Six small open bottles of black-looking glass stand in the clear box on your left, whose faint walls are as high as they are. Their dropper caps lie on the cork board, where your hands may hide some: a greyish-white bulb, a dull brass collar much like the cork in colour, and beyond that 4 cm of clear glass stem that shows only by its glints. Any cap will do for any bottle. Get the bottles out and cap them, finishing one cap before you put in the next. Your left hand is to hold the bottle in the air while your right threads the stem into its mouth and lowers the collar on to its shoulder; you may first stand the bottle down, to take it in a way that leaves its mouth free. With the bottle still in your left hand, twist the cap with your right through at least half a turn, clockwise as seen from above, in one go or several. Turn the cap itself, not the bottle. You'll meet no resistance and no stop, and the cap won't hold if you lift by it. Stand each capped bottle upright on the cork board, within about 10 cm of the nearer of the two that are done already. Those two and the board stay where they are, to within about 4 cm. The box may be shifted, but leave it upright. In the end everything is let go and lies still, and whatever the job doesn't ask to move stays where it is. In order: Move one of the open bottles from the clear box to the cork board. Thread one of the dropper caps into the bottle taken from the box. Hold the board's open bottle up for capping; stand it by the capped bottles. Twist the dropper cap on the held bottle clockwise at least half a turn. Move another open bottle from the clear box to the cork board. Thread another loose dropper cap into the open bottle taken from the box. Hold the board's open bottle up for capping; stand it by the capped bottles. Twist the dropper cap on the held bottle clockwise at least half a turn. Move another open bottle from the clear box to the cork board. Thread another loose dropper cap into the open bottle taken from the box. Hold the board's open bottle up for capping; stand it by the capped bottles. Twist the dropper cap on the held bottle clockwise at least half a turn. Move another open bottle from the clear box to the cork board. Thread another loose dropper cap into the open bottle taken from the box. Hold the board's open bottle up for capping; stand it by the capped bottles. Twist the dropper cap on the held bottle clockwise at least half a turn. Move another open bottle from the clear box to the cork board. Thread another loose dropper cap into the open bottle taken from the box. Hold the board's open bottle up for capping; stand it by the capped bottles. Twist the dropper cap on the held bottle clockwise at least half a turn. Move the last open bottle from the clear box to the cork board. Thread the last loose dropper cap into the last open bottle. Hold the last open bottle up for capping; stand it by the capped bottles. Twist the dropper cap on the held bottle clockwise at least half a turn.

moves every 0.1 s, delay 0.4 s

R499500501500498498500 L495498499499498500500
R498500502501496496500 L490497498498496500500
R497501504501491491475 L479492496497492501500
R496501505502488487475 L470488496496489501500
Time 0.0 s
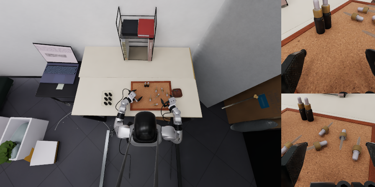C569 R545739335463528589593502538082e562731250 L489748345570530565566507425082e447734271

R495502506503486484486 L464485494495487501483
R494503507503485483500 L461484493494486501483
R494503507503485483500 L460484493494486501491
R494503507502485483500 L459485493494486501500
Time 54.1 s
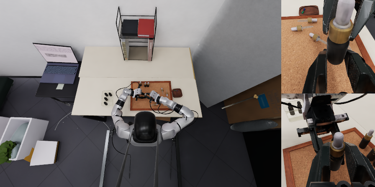C569 R500725334417531547548494588019e574698286 L504736332593537493492500400022e445717293

R503500500499524501490e487523507
R503500500500524500490
R503500500500522500490
R503500500500520500490
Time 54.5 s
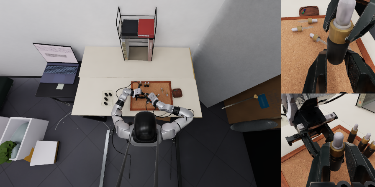C569 R500725334435530570572493569019e573701286 L504736332593537493492501400022e445717293

R503500499500514500490
R502500499500508500490
R501500499500503500523
R500500499499499500523
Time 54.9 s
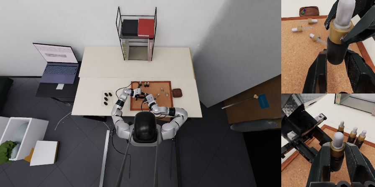C569 R500725335457529586589494546019e567709290 L504736332593537493492501400022e445717293

R500500500499493500518
R500498501499488500500 L498502500
R499496501499482500500 L498502500
R497496500498478501500 L499502500
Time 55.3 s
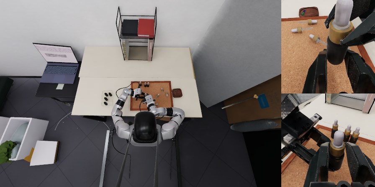C569 R501725335466529589592493537030e564711291 L505735332593536492491501400022e445717293

R496495501498476501500
R495494501499476501500
R495493502499476501500
R496493502500476500500
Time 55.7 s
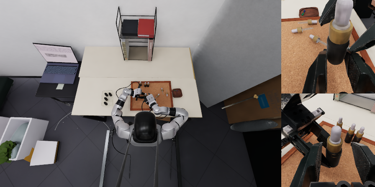C569 R502726335453532582585492552040e569707289 L504735332593536492491501400022e445717293

R497493503500477500500
R498494503500477500500
R499494503500477500500
R500495503500477499500
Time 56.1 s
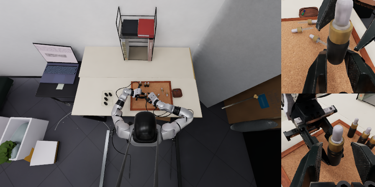C569 R501726334432536563566494575040e574700286 L504736332593536492491501400022e445717293

R499495502500477499500
R500495502500477499500
R501496502500477499500
R502496501500477499500
